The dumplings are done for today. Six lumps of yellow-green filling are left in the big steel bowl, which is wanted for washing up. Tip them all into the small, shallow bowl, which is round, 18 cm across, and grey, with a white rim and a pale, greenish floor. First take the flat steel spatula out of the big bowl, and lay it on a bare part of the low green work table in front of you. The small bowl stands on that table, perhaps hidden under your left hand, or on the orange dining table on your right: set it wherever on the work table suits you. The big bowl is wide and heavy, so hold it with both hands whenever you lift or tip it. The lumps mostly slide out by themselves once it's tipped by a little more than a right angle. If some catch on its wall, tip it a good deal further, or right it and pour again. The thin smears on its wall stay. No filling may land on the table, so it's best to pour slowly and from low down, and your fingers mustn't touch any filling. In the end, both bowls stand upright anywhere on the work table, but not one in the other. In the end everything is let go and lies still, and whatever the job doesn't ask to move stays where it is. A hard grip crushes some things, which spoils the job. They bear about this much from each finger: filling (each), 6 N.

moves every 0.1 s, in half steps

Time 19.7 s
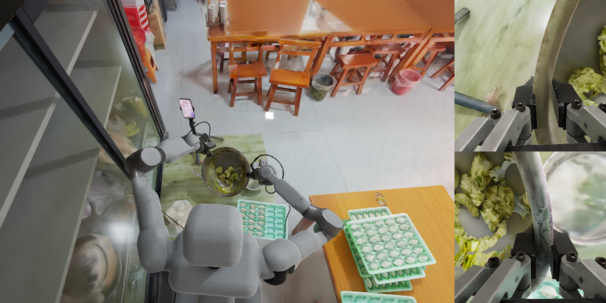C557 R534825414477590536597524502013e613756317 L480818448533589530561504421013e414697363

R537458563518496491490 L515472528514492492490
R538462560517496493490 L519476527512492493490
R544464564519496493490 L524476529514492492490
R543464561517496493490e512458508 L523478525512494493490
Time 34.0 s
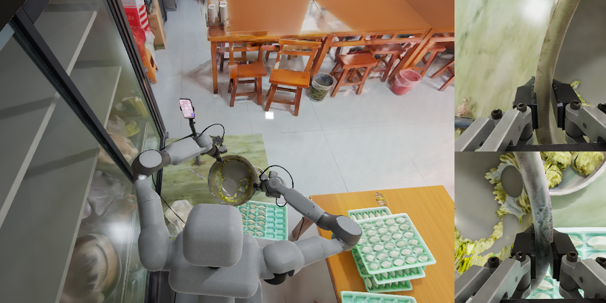C557 R542830393474592529593531483014e623743305 L494821436529595514549497413012e415709366

R456514474483506511490 L451550472482506514490
R449520468481506512490 L441560465476506516490e542496509
R472510487490504506490 L461544477485504512490e542486508
R472508487490504506490 L457540478487504511490
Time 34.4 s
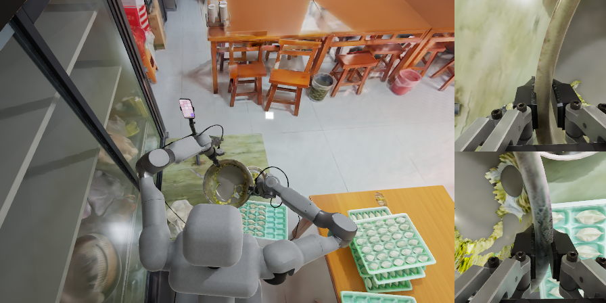C557 R534835386469593518591534477014e621745308 L488827431523597502547490412012e421708368

R456512476485506510490 L447548469482506514490
R447520469481506512490 L440560461476506516490e545516511
R471510486490504506490 L458544474485504510490e540506508
R470508488490504508490 L456540474487504511490
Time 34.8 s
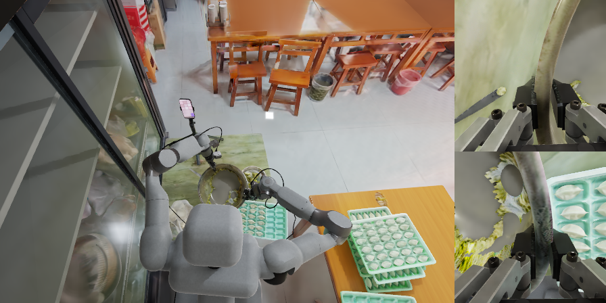C557 R525839379464593508588537470014e619749312 L481834427518598490545483412012e428709369

R454512475485506510490 L445548463480506514490
R449520468481506512490 L438558456476506516490
R473510485490504506490e488528502 L456542470485504510490
R487520499495504504490e488532496 L469544480490504508490
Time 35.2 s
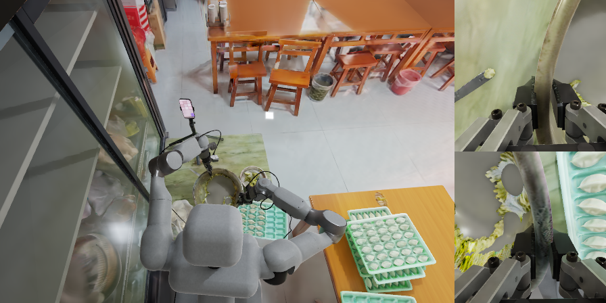C557 R517843373459591499585538464014e616753314 L474841422512597479544476413012e432715370

R486528503497504503490 L472552483492504507490e526538505
R488532496494504502490 L470558477490502508490
R489522500 L471546479492502507490
R497518508 L478538487496502506490
